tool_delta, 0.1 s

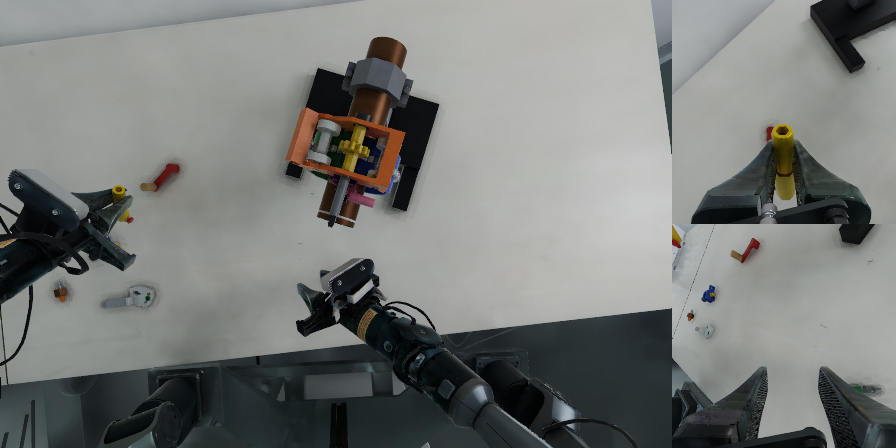R -44 606 -91, -67 67 32, 74 55 38, 46. L -327 500 47, 28 77 57, 78 16 -61, 16. Camera 696, -1 100 2, 100 1 0

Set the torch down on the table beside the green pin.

R501498501501501500499 L513515508497510475485
